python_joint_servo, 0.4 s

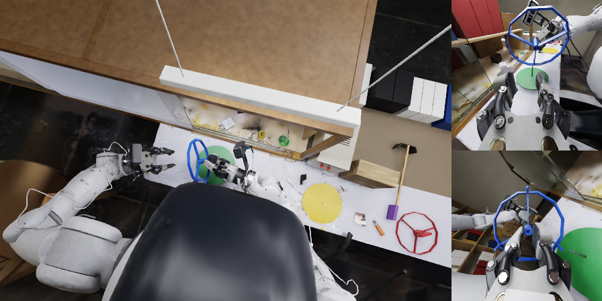R joints -87 -67 54 -101 -15 -26 34, 278 94 164, 19 98 -2, 56 -12 -82, 18. L joints 101 -40 -67 -80 92 -38 68, 259 224 126, 37 -93 8, -93 -37 0, 39. Camera 183 0 1027, 17 4 -98, 25 -97 0
right.servo_j([-1.511, -1.173, 0.937, -1.764, -0.266, -0.455, 0.593])
right.gripper.move(0.018)
left.servo_j([1.761, -0.701, -1.176, -1.398, 1.612, -0.668, 1.181])
left.gripper.move(0.039)

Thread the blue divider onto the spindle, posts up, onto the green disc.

right.servo_j([-1.439, -1.128, 0.889, -1.980, -0.490, -0.153, 0.719])
right.gripper.move(0.000)
left.servo_j([1.932, -0.480, -1.271, -1.464, 1.467, -0.635, 1.113])
left.gripper.move(0.040)
